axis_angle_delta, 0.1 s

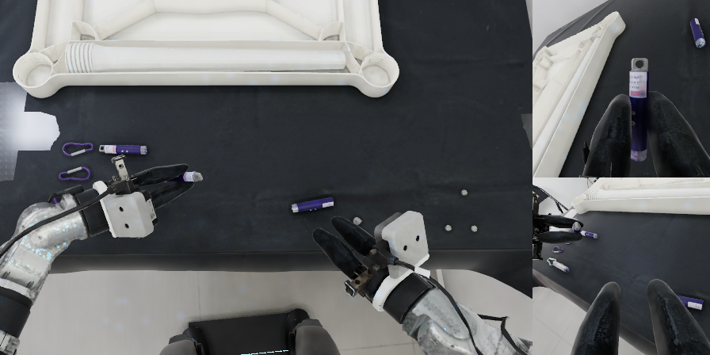R 232 -110 138, 74 56 -38, 45 -83 -34, 19. L 324 68 103, 36 -88 -32, -85 -16 -51, 12. Camera 149 -8 719, 26 -5 -96, -11 -99 3

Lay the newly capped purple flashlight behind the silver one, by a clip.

right position: 0.3 -1.2 0.0; rotation: -0.87 0.49 -0.05 0.9; gripper: 1.9
left position: 0.4 0.3 0.0; rotation: -0.05 0.20 0.98 2.4; gripper: 0.0
